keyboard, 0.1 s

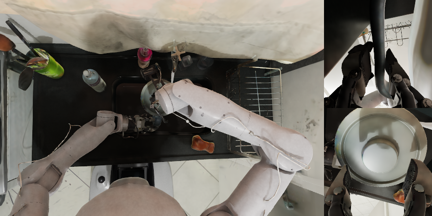R 102 770 117, -8 98 16, 90 0 43, 81. L 105 940 1, 97 25 -2, 7 -19 98, 16. Camera 1079, 14 99 8, 99 -14 0

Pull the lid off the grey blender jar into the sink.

R> f2 x1 L> f1 x16
